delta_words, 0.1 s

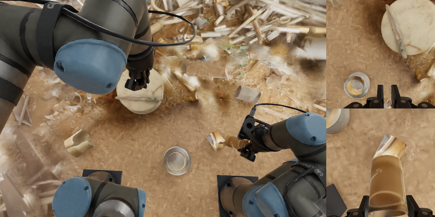R 302 704 103, -10 99 4, 49 2 87, 52. L -66 456 250, 0 100 0, 39 0 92, 14. Camera 906, -2 94 34, 100 2 0

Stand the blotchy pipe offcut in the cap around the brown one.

R left 35 up 6 near 6 tipnear 5 cw 10 tipright 7 close 40 L right 0 tipaway 0 close 1
